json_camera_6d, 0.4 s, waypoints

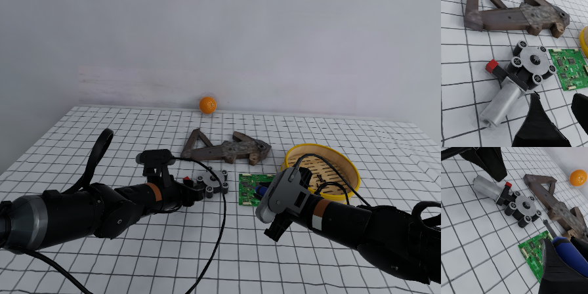R 90 96 432, -52 -9 85, 55 -80 25, 20. L -74 99 484, 41 3 91, 91 -5 -41, 38. Camera 512, 4 -73 -68
{"right": {"position": [0.090, 0.096, 0.432], "rotation": [-0.654, -0.595, -0.467, 0.548, -0.798, 0.249], "gripper": 0.020}, "left": {"position": [-0.074, 0.099, 0.484], "rotation": [-0.033, -0.998, 0.053, 0.910, -0.051, -0.411], "gripper": 0.038}}

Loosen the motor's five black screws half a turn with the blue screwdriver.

{"right": {"position": [0.121, 0.112, 0.373], "rotation": [-0.927, 0.045, -0.372, -0.092, -0.990, 0.107], "gripper": 0.000}, "left": {"position": [-0.118, 0.116, 0.490], "rotation": [0.337, -0.881, -0.333, 0.750, 0.465, -0.471], "gripper": 0.045}}
